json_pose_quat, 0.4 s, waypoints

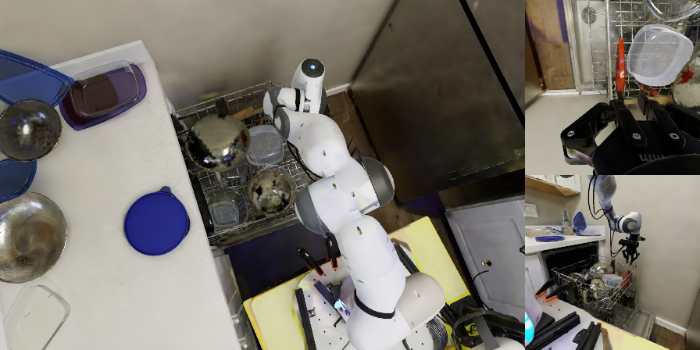R 680 -81 -159, 3 9 -100, 11 99 9, 28. Camera 276 224 1160, 17 -8 -98, -41 -91 0
{"arm": {"position": [0.680, -0.081, -0.159], "rotation": [0.012, 0.053, 0.998, 0.044], "gripper": 0.028}}

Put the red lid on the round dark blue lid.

{"arm": {"position": [0.675, -0.077, -0.229], "rotation": [0.002, 0.057, 0.997, 0.050]}}
